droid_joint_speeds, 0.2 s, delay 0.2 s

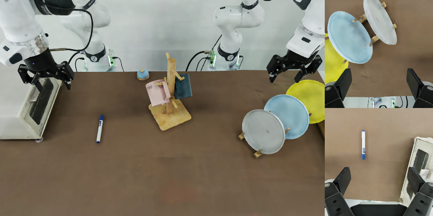R joints 5 -2 -3 -100 1 100 -2, 558 -374 315, 3 1 -100, 7 -100 -1, 88. L joints -3 -1 1 -97 1 94 2, 545 396 328, -2 2 -100, -4 -100 -2, 81. Camera 1066 -35 892, -59 2 -81, 3 100 1

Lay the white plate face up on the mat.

[0.00, 0.00, 0.00, 0.00, 0.00, 0.00, 0.00, 0.00, -0.19, 0.42, -0.05, 0.29, 0.48, -0.19, -0.72, 0.39]
